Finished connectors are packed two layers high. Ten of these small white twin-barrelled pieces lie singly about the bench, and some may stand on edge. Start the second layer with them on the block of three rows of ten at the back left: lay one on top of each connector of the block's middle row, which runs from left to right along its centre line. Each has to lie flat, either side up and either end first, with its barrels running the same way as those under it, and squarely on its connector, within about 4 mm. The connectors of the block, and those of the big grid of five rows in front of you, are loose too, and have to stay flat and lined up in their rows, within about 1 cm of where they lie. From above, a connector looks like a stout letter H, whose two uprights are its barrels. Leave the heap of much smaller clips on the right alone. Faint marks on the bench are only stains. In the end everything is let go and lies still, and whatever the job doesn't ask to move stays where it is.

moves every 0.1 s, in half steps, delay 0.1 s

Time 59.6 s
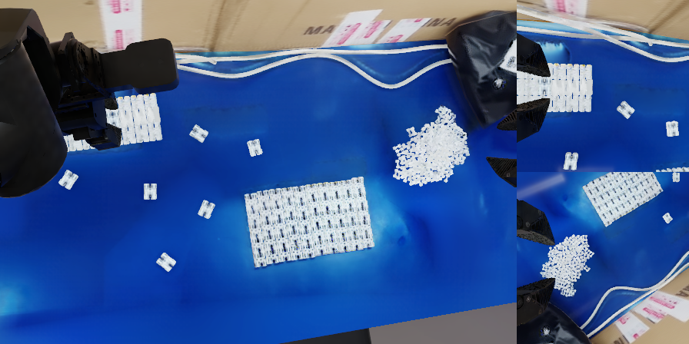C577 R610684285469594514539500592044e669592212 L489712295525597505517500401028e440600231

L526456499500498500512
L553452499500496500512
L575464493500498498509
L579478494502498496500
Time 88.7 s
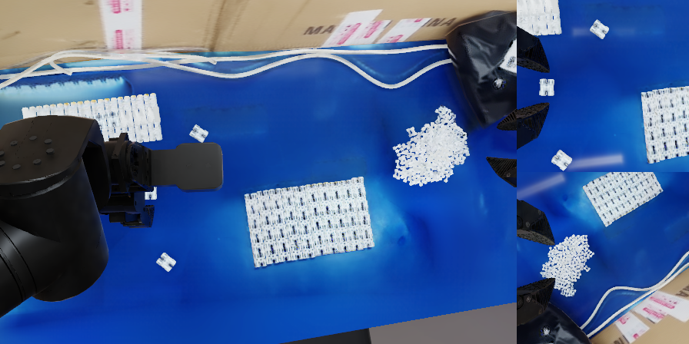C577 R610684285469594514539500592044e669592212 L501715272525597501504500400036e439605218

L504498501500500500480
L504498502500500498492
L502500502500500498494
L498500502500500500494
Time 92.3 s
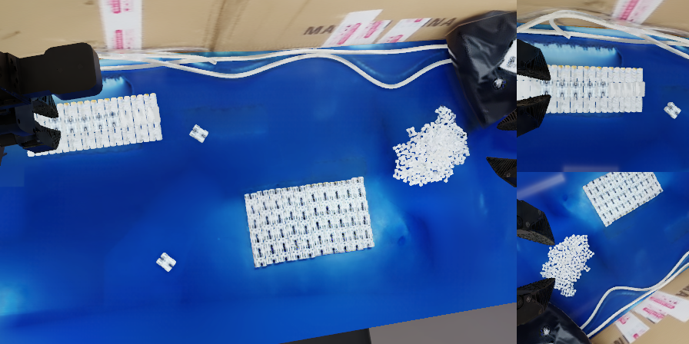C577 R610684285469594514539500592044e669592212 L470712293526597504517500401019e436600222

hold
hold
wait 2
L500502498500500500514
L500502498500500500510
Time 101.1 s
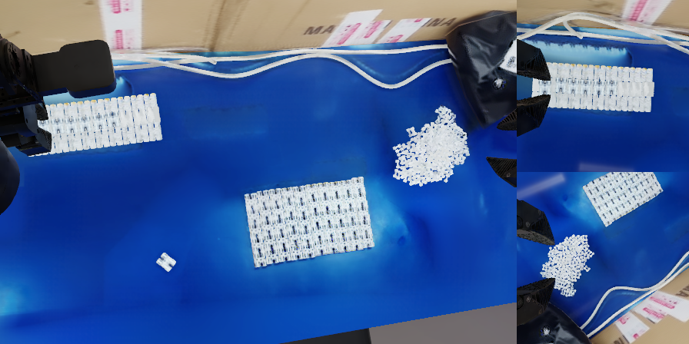C577 R610684285469594514539500592044e669592212 L467708291514599503519500402019e445612211

L490510501
L498512504
L504514502
L504508502
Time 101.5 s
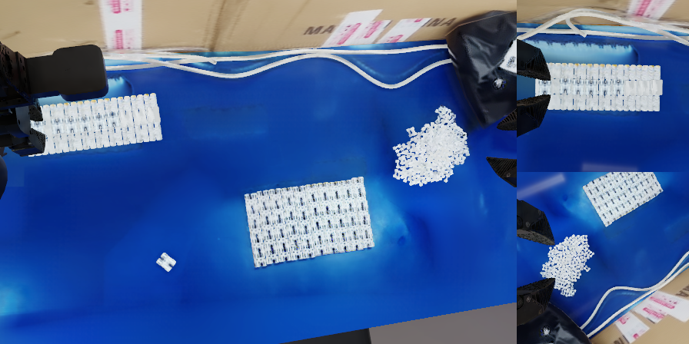C577 R610684285469594514539500592044e669592212 L465711291514599502517500401019e445612212

L504506502
L507508505
L508506503
L504502502
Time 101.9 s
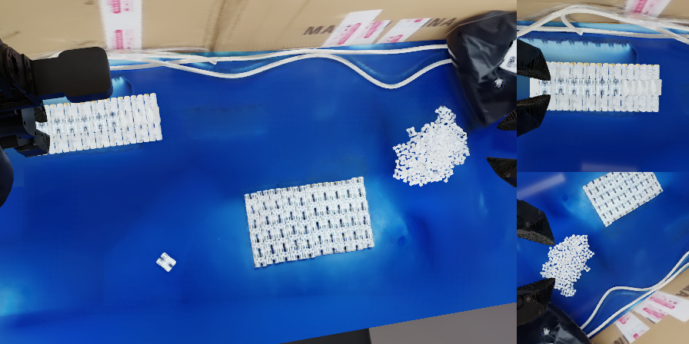C577 R610684285469594514539500592044e669592212 L466712291514599502517499401019e446613213

hold
hold
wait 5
L500500500500500500514
L500500500500500500510
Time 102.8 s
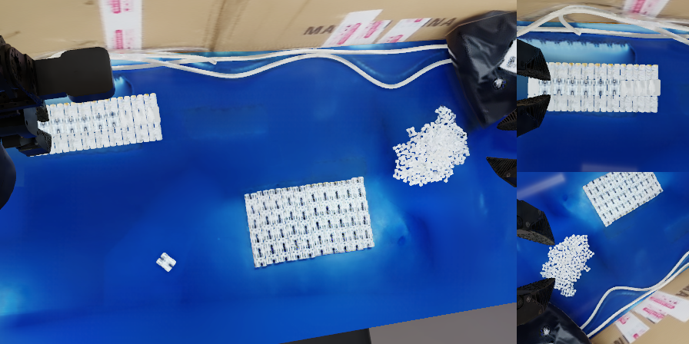C577 R610684285469594514539500592044e669592212 L466712292514599502517500401020e446613213

L500500500500500500507
hold
hold
hold
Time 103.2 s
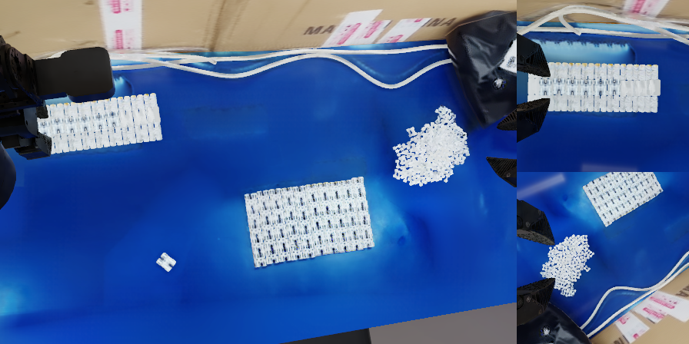C577 R610684285469594514539500592044e669592212 L466712292514599502517500401028e446613213

hold
L500484500
L500468500
L514456482499486506512
L531454462498474512512
L555468447497476508509
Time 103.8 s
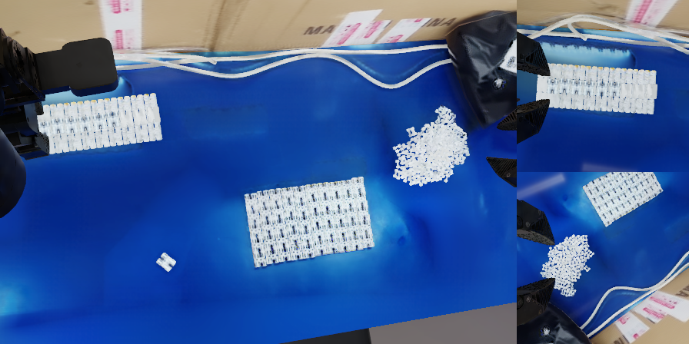C577 R610684285469594514539500592044e669592212 L467705290509600503524501403033e446613211

L562484443497478506500
L558492441495478507500
L542496459496488503500
L541498461498490502500
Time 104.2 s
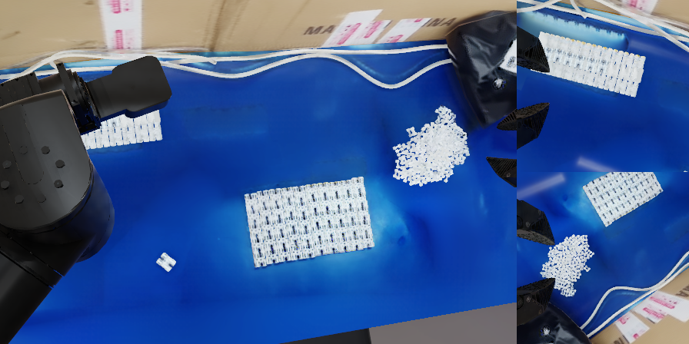C577 R610684285469594514539500592044e669592212 L477702280503600502540501408039e450616207

L542498453497482506500
L562502439493480505500
L542502459496488503500
L539502465498488502500
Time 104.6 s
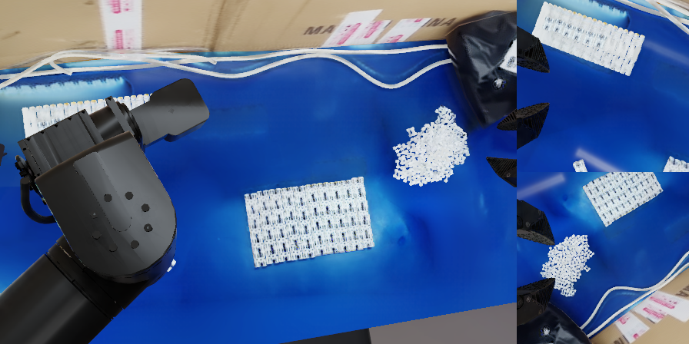C577 R610684285469594514539500592044e669592212 L485701271498600500551501414039e456620206

L542502455495482505500e545524496
L560506443493482505500e562530492
L540510457494486503500
L536514456494486503500
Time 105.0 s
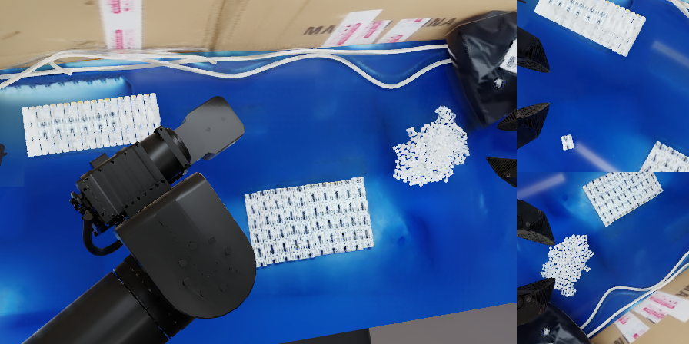C577 R610684285469594514539500592044e669592212 L493701263494600497560501420039e465624205

L538514454495480505500e597530438
L548520442492480503500
L534520442488482500500e619512420
L522524454490482501500e584502454
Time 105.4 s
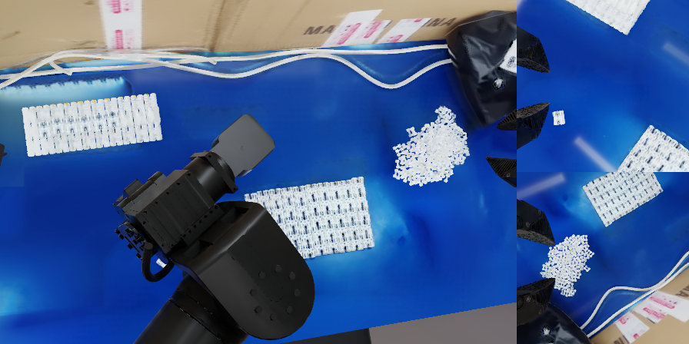C577 R610684285469594514539500592044e669592212 L501703257491599494568502427039e483629195

L516526468494484501500
L515522474494488501500
L510516481496490501500e548496486
L508514485498492502500e548496486
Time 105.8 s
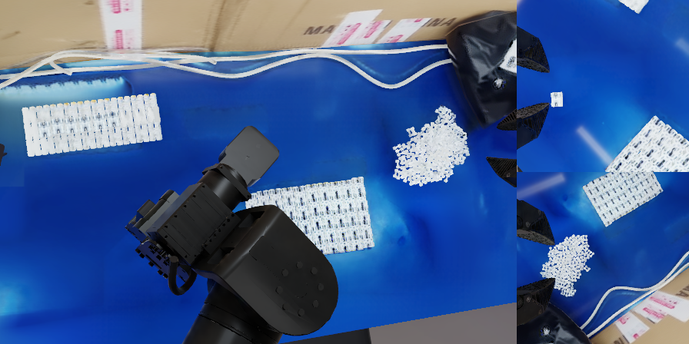C577 R610684285469594514539500592044e669592212 L504707252490599490574501433039e495629190

L511514479496490501500
L506512483496492501500
L507512489498494502500
L509510493498494502500
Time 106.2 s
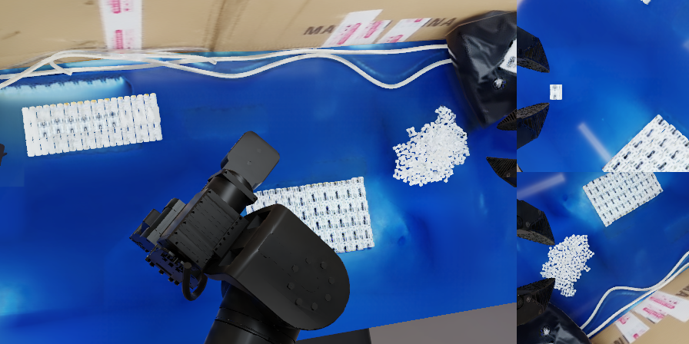C577 R610684285469594514539500592044e669592212 L505709249489599487578501438039e500629189

L507508493
hold
hold
hold
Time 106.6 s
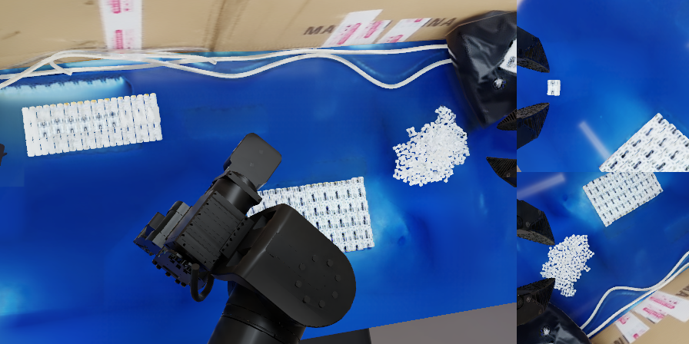C577 R610684285469594514539500592044e669592212 L507711248489598486579501439039e501629191

hold
L500506500
L500512500
L500514502
L500512502
L500512502
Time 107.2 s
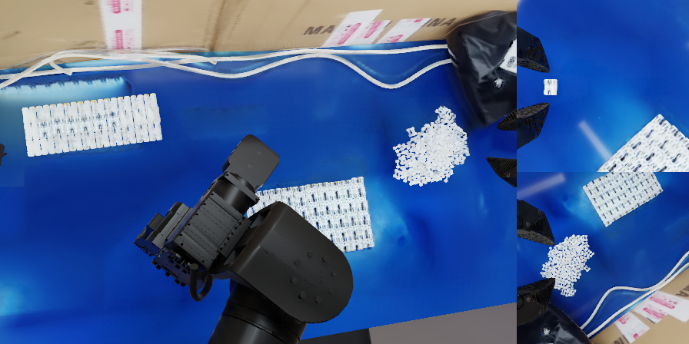C577 R610684285469594514539500592044e669592212 L507713248489598486579501439039e500629191

L500512500
L500506500
hold
L500500502500500500473
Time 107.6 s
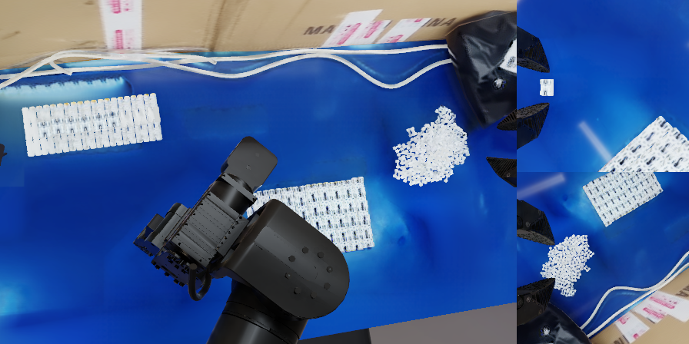C577 R610684285469594514539500592044e669592212 L506715248489598486579501439039e500629192

L500500502500500500473
L500500500500500500480
L500500500500500500492
L502500500500500500494
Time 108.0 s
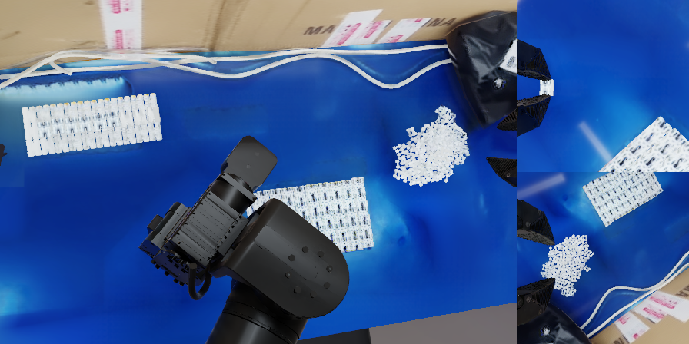C577 R610684285469594514539500592044e669592212 L506715248489598486579501439019e500629192

L500500500500500500494
L500500500500500500494
L500500500500500500504
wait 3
L500482500
L500464500
L486454514502510500500
L473452523500520500500
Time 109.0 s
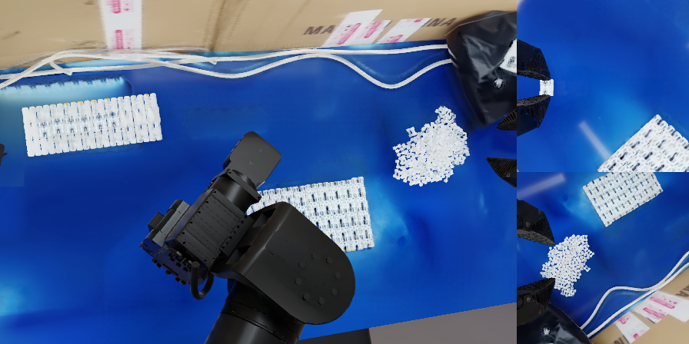C577 R610684285469594514539500592044e669592212 L506710249489598486578500438019e499629191

L455462535500522500500e483500490
L451476540500520498500
L451482540500518500500
L448484546502518502500
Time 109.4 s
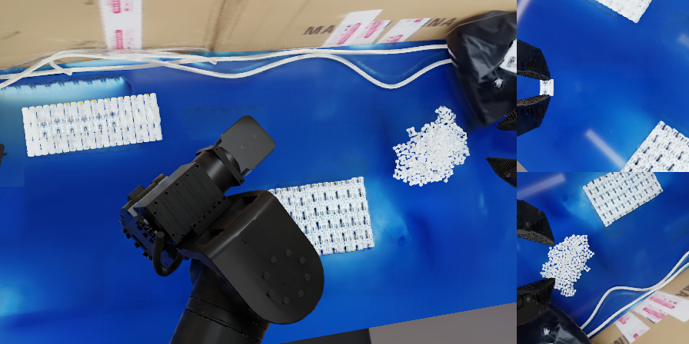C577 R610684285469594514539500592044e669592212 L498703255487598488567500426019e494629191

L445488549502518500500
L443488549502518502500
L445490551502518502500
L445494553502520500500e435494536
